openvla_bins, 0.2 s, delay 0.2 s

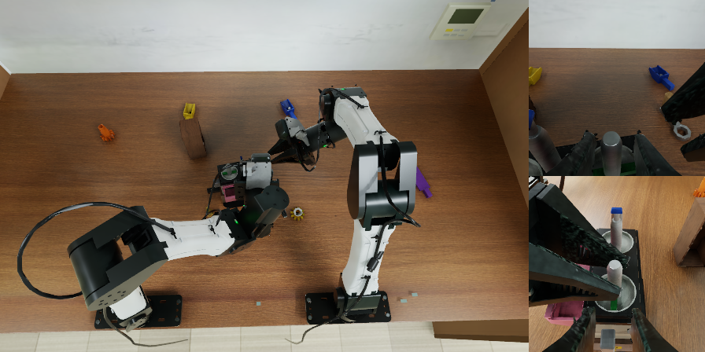R 25 -50 810, -88 36 31, -22 -89 40, 23. L -20 -31 813, -2 -77 64, 100 -1 3, 27. Camera 878, 2 -43 -90

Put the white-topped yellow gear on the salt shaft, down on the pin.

141 133 122 129 148 126 81 127 136 120 128 127 128 76
